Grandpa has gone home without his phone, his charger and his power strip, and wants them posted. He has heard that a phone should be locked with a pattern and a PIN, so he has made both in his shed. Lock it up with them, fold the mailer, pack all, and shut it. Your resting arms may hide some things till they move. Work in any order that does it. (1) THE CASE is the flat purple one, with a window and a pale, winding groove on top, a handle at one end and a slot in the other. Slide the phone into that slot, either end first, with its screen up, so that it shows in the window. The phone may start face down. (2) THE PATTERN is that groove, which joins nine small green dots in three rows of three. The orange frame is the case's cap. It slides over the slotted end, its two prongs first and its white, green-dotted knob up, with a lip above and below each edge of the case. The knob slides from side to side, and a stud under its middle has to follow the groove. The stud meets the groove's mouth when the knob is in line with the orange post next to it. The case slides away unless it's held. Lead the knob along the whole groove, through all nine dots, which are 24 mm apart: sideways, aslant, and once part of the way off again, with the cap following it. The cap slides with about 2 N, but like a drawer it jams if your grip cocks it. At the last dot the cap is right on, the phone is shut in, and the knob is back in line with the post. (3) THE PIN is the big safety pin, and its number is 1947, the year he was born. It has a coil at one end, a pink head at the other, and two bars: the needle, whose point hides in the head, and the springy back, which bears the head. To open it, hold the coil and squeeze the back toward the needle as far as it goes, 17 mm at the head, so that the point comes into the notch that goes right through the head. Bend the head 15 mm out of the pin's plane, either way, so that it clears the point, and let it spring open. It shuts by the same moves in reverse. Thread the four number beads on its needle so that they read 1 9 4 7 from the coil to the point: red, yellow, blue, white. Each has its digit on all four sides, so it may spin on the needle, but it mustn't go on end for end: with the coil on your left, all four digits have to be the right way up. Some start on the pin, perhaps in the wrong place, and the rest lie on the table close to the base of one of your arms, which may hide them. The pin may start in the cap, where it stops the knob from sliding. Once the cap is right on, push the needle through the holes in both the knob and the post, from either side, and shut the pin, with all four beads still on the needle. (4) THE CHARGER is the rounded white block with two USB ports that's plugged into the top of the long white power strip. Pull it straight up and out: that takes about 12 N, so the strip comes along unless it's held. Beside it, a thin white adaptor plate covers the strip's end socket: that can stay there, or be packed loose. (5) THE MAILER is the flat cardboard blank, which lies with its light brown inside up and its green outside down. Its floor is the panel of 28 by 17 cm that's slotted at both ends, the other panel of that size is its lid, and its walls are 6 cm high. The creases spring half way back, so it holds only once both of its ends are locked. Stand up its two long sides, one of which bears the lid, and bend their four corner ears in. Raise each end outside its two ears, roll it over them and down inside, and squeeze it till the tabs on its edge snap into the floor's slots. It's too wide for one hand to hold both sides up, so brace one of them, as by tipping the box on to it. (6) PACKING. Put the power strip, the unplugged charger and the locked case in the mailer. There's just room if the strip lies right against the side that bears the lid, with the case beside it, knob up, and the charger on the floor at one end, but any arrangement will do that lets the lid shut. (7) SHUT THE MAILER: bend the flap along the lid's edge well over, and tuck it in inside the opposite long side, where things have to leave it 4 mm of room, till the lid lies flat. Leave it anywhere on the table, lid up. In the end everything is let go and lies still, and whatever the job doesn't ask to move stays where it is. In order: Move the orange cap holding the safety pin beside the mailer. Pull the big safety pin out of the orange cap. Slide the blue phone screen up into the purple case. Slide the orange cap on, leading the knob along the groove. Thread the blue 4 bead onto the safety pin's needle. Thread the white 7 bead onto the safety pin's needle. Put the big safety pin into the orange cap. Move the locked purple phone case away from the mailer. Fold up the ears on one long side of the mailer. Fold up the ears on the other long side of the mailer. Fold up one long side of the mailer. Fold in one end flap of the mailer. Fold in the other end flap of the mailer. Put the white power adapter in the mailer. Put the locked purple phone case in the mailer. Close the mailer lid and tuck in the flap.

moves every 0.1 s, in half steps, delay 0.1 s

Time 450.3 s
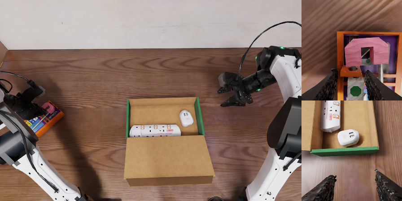C561 R566669344436577499498500600050 L386697347521595524578499437036

L502508499
L502508499
L502506499
L502506499
L502506499
L502506499
L502506499
L502508499
L502506499
L502506499
L502506499
L502506499
L502506499
L502506499
L502506499
L502506499
L502506499
L502506499
L502506499
L502506499
L500504500
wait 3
L496502495
L491504491
L488504487
L491504487
L494504492
L494502492
L494502492
L494502492
L494502492
L494502492
L494502492
L495502494
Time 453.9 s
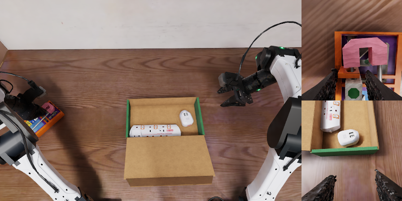C561 R566669344436577499498500600050 L387697347522595524578498437036

L495502494
L494502495
L494502495
L494502495
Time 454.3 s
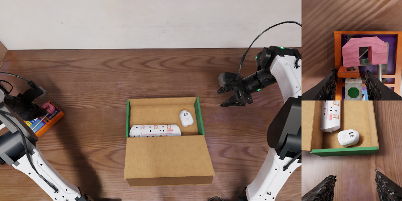C561 R566669344436577499498500600050 L386697347522594525577499437036

L496502495
L496502495
L498502497
L498502497
L498502497
L498502497
L498502497
L498502497
L498502497
L498502497
L498502497
L498502497
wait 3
L495500494
L490500490
L491500491
L494500495
hold
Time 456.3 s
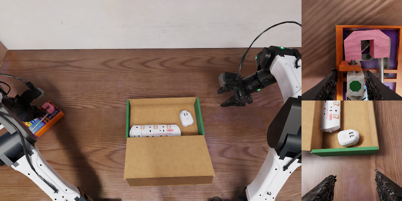C561 R566669344436577499498500600050 L385697346521594525578499437036

hold
hold
L499500498499500498465
L500500500500500500465
L498500501500500500483
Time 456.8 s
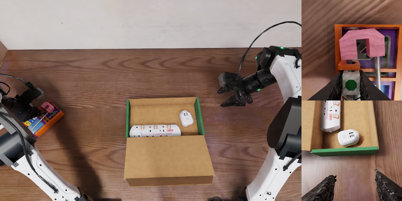C561 R566669344436577499498500600050 L385697346521594525578499437018

L498500501500500500483
L498500501500500500483
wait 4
L497478502
L495458504501498502490
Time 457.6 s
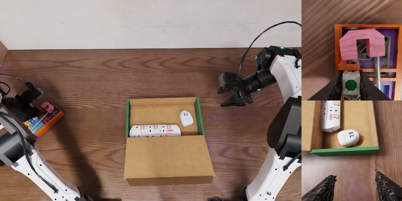C561 R566669344436577499498500600050 L385697345522595524578498437018

L493438510504496505490
L489418515508496507490
L496398522511496509490
L507386527516496508490
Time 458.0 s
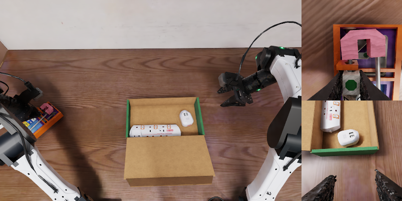C561 R566669344436577499498500600050 L385693343523595519578494437018

L509404526515496507490
L503414528518496507490
L500420530520496510490
L501426529519498509490
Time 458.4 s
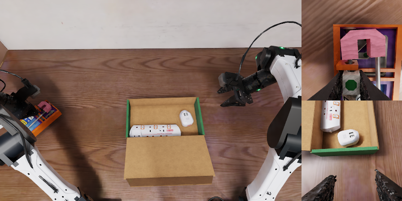C561 R566669344436577499498500600050 L386690343523596518578492438018

L502426526519498509490
L502426526519498509490
L502426526519498509490
L502426526519498509490
L502426526519498509490
L502426526519498509490
L503430525519498509490
L504438522516500508490
L506458518512500503490
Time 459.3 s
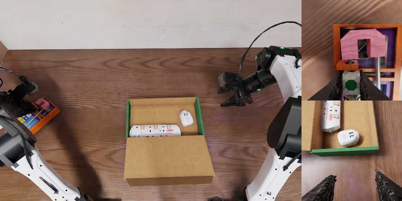C561 R566669344436577499498500600050 L385683344520595523579498439018

L507478512507500500490
L506488508
L506488508
L535452507
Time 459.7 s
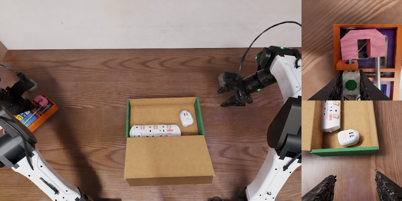C561 R566669344436577499498500600050 L385682345519595524580499439018

L564418506
L584408506507502500490
L586414509510504503490
L586442502504506499490
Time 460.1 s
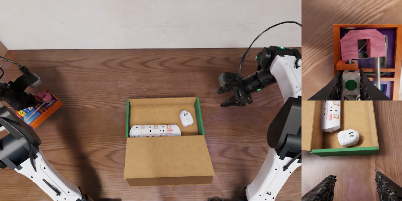C561 R566669344436577499498500600050 L395669346517595526578503438018

L590480494498510494490
L594506493495514494490
L599512493495518494490
L596506497499518496490
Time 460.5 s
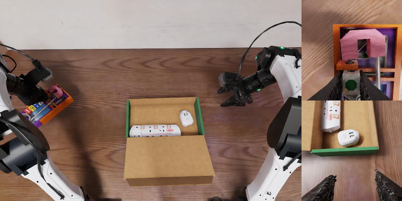C561 R566669344436577499498500600050 L410666345521595522573500432018

L592502500502520496490
L590502498502518496490
L562504500500512497490
L563508498500512497490
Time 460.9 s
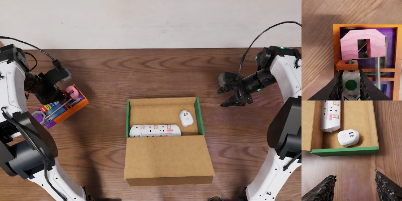C561 R566669344436577499498500600050 L424665346523595521565500424018

L572508497500514497490
L588508495499518496490
L595506498500520497490
L593508499500520497490
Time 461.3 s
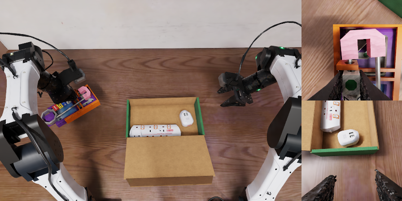C561 R566669344436577499498500600050 L436665346525595518557501418018

L592510497499520496490
L561510495498512497490
L561510495499512498490
L569510497500514497490
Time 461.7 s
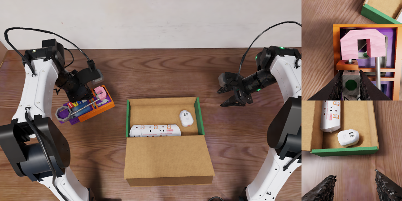C561 R566669344436577499498500600050 L449665346527595516549500413018

L585508495500518497490
L592510494498518497490
L590510494498518497490
L588510498499518498490
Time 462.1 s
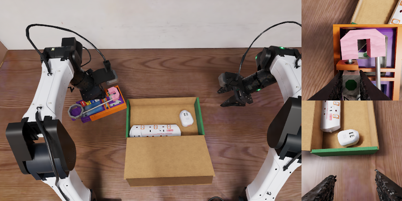C561 R566669344436577499498500600050 L463665346529595512538500408018

L587510501499518498490
L588510502499518498490
L587510508500518500490
L557512513500510500490
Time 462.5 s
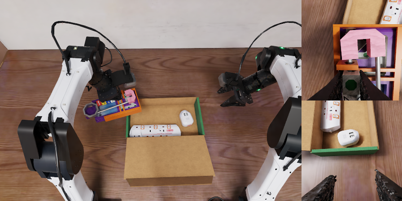C561 R566669344436577499498500600050 L478664344531595509527501404018

L558520515497510500490
L565524515496514501490
L581522516497518500490
L591522510496520501490
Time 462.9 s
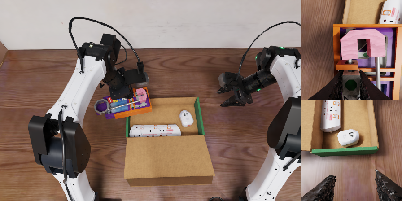C561 R566669344436577499498500600050 L489664346532594508518502402018

L591522506496518501490
L585524508496516501490
L576530506496512501490
L565536507494508502490
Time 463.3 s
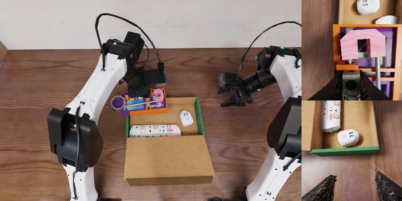C561 R566669344436577499498500600050 L504664346533594505507502400018

L553538508494504502490
L539534509
L531534509
L528532512
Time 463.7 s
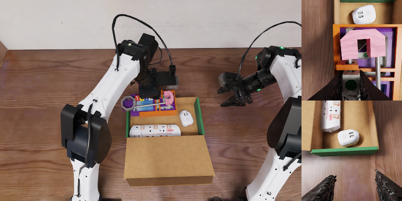C561 R566669344436577499498500600050 L511667345533594502505500400018

L528532514
L527532513
L524530512
L524530512
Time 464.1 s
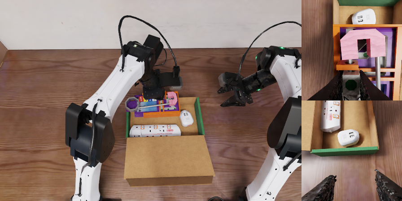C561 R566669344436577499498500600050 L514668345533594502505500400018

L523530515
L521530515
L515528514
L511524512
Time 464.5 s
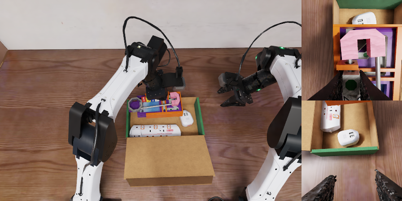C561 R566669344436577499498500600050 L516669345533594502506500400018

L509524513
L508524511
L508524511
L508524511
L510524510
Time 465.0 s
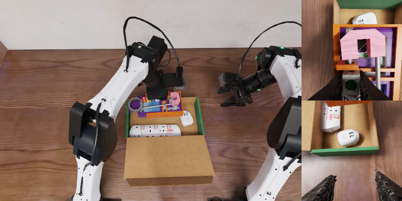C561 R566669344436577499498500600050 L516669345533594502506500400018

L510524510
L512544513500504503490
L516564518498506504490
L515580517496506505490
L510588510492506506490
L505576504492506506490
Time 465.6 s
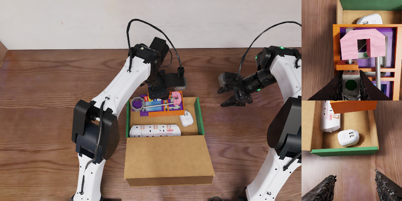C561 R566669344436577499498500600050 L518674349534594504505502400018

L500572497492506506490
L500570497494506505490
L499568496494506505490
L497562492492506506490
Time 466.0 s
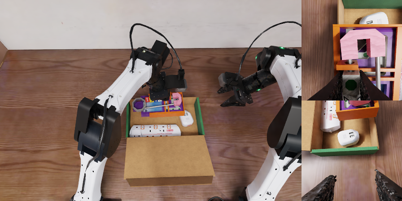C561 R566669344436577499498500600050 L519678350534594504505502400018

L497562492492504506490
L496562495492504506490
L496564495492504506490
L496566495492504506490
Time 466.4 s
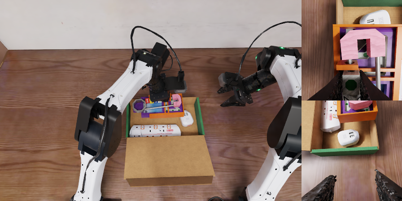C561 R566669344436577499498500600050 L519680350534594503504502400018

L496562495492504506490
L495556494492504506490
L495550494494504505490
L495548494494504505490
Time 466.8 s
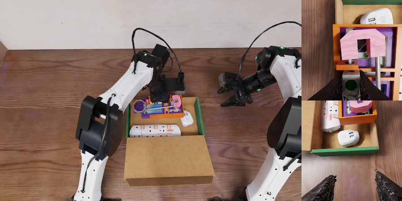C561 R566669344436577499498500600050 L519682350533594503504501400018

L494546492494504505490
L494544492494504505490
L494544492494504505490
L495542494494504505490
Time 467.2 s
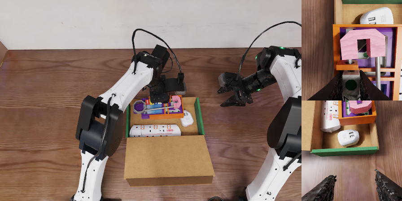C561 R566669344436577499498500600050 L519683350533594502504501400018

L495542494494504505490
L495536494494504505490
L496532495495504504490
L496532495495502504490
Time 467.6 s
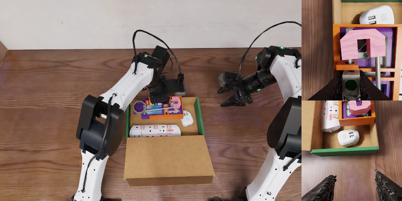C561 R566669344436577499498500600050 L519684350533594502503501400018

L496532495495502504490
L489534495494502505490
L484536495494504505490
L481540494494504505490
L479542491492504506490
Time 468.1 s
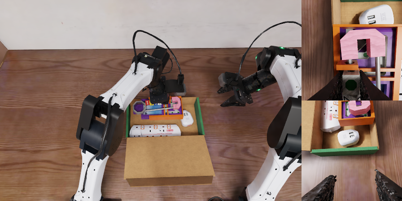C561 R566669344436577499498500600050 L518685349532595501502500400018

L476538495494504505490
L474536499494504505490
L477534499494502505490
L482532499494502505490
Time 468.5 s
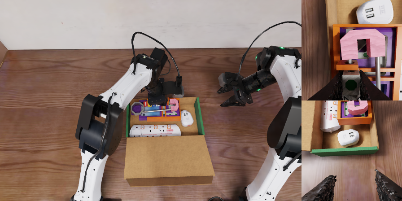C561 R566669344436577499498500600050 L516686349532595500501500400018

L486532495492502503490
L488530494492502503490
L488530494492500503490
L488530494492500503490
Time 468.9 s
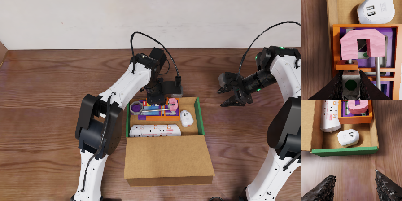C561 R566669344436577499498500600050 L516686349532595500500500400018

L488530494492500503490
L488530494492500503490
L488530494492500503490
L488544494492500503490
L489552495492498503490
L495552496494498502490
L498546497
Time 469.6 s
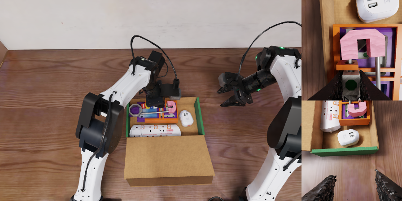C561 R566669344436577499498500600050 L514693349530595497501497400018

L498540494
L499536488
L499528488
L501524487
